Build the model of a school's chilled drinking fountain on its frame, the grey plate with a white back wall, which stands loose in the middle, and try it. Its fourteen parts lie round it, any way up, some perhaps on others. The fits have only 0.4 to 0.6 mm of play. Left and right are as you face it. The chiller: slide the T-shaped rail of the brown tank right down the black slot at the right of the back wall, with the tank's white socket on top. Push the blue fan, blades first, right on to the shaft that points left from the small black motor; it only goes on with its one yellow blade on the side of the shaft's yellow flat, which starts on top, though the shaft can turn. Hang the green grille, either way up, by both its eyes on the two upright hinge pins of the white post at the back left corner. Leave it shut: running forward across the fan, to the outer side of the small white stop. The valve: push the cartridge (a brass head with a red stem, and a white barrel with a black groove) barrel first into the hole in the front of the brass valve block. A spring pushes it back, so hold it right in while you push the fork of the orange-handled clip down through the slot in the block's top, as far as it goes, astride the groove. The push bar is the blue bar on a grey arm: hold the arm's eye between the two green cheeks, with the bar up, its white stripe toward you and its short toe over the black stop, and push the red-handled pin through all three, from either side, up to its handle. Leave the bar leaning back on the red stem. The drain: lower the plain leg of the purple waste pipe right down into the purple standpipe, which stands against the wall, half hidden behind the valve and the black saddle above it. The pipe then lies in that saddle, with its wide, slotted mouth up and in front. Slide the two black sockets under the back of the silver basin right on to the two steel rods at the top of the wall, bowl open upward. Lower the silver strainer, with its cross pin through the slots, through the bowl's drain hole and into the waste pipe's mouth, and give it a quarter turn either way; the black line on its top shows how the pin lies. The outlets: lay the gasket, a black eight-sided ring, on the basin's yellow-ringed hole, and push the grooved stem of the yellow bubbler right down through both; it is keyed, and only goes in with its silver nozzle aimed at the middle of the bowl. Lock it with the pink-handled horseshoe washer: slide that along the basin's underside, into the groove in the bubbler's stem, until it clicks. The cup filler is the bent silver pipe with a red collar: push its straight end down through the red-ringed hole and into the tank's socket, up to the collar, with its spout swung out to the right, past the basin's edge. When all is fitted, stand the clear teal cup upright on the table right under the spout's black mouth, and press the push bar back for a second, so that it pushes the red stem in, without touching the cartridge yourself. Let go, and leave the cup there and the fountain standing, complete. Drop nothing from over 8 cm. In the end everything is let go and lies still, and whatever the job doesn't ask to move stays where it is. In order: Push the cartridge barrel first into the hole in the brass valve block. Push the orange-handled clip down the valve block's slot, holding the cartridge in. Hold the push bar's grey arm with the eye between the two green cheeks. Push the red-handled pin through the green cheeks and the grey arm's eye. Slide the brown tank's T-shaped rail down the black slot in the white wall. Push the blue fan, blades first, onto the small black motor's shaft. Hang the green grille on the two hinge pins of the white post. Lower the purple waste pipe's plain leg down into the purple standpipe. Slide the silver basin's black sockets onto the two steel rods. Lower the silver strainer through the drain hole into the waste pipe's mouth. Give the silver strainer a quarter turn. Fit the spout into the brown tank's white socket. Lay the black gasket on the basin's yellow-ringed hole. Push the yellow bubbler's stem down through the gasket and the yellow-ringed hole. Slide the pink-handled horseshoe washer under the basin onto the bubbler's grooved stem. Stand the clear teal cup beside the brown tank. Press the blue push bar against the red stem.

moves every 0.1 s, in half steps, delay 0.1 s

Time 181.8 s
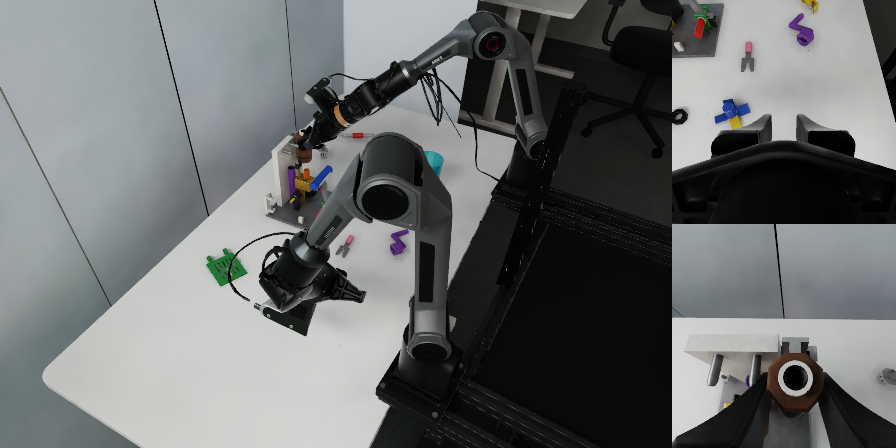C543 R477672508435570530545502589036 L496681408533569564588502453022

R505510504
R505510504
R505510504
R504508502
R504508502
R504508502
R504508502
R504506502
R503506501
R503506501
R503506501
R503506501
R503504501
R503504501
R503504501
R502504499
R501504502
R503504501
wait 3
R499490498
R498474497500500500490
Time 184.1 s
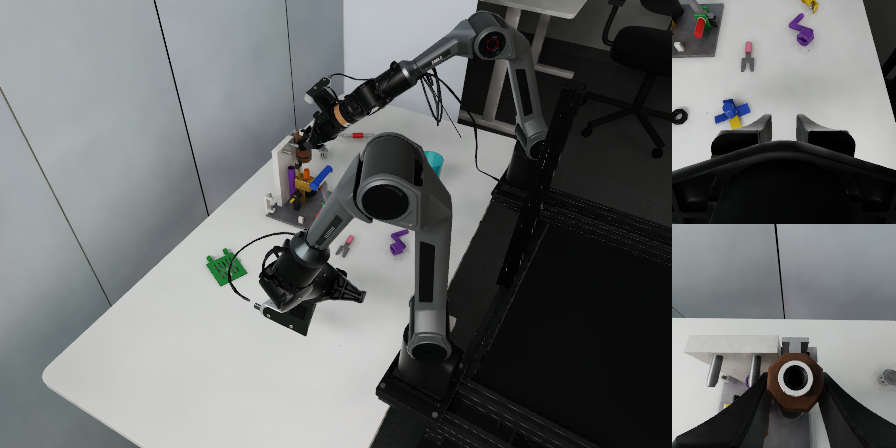C543 R476672508435570530544503590036 L496681408533569564588502453022

R500468496502498499490
R502464492501498497490
R500466493
R498466492
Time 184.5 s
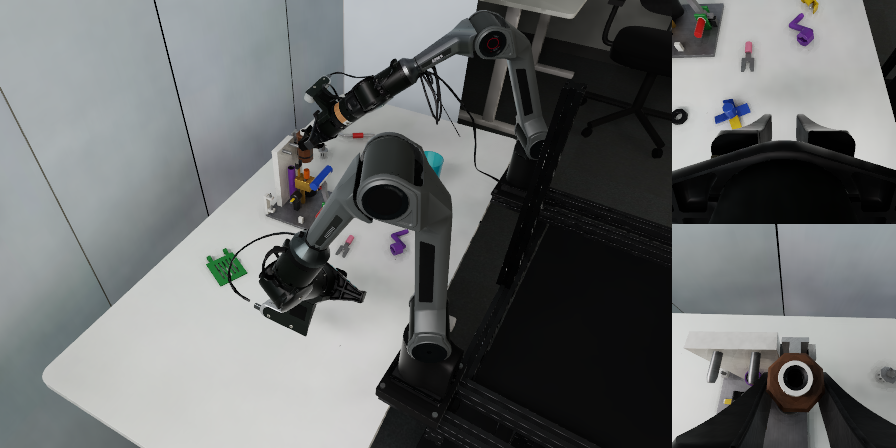C543 R477672508437572529544502590036 L496681408533569564588502453022

R495472496
R494476501
R495480503503502505490
R493482504
